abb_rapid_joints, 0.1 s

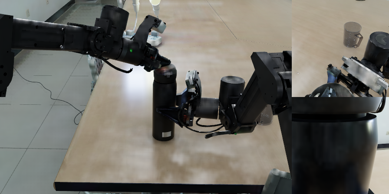R joints 13 134 76 57 -71 -1, 463 -29 102, 11 99 -1, 99 -11 -3, 66. L joints -28 112 95 -9 29 14, 467 -27 226, 48 -79 -39, -85 -52 1, 0. Camera -333 -47 536, 89 8 -46, 9 -100 0
T_ROB_R: MoveAbsJ [12.6,134.0,76.0,57.1,-70.6,-0.9], vmax, fine, tool0;
T_ROB_R: g_MoveTo 65.5;
T_ROB_L: MoveAbsJ [-27.9,112.5,95.4,-9.3,28.9,13.7], vmax, fine, tool0;
T_ROB_L: g_MoveTo 0.0;

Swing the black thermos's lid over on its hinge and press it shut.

T_ROB_R: MoveAbsJ [12.1,132.7,74.8,57.1,-70.1,-0.8], vmax, fine, tool0;
T_ROB_R: g_MoveTo 24.7;
T_ROB_L: MoveAbsJ [-26.9,109.3,97.4,-15.2,29.6,14.2], vmax, fine, tool0;
